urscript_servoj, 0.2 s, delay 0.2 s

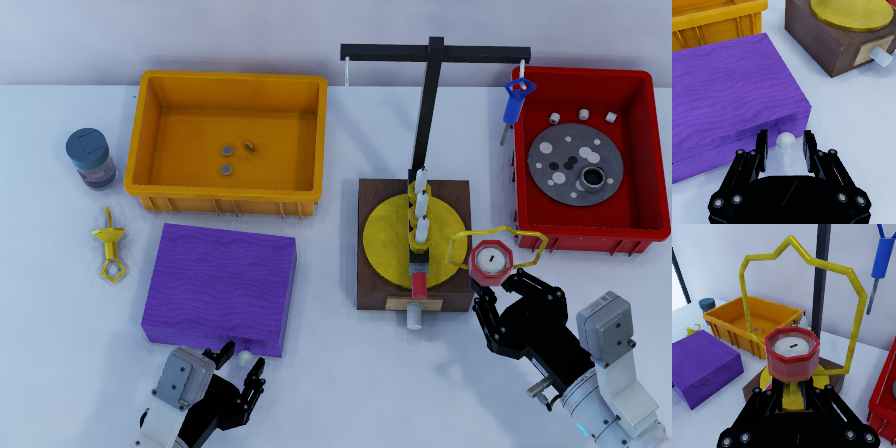R joints 5 42 -30 -122 38 14 -7, 466 -50 195, 80 59 -12, 60 -80 0, 17. L joints -56 79 104 -117 -63 -17 18, 416 209 54, 80 -42 -42, -47 -89 -1, 33. Camera 97 94 1056, 44 1 -90, 3 -100 0
servoj([0.0876, 0.7285, -0.5276, -2.1235, 0.6564, 0.2513, -0.1225]) # right
rq_move(196) # right
servoj([-0.9704, 1.3751, 1.8165, -2.0422, -1.1061, -0.2912, 0.3222]) # left
rq_move(137) # left

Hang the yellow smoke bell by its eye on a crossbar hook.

rq_move(255) # right
servoj([-1.1057, 1.5318, 1.7128, -2.1295, -1.2143, 0.0340, 0.2003]) # left
rq_move(134) # left
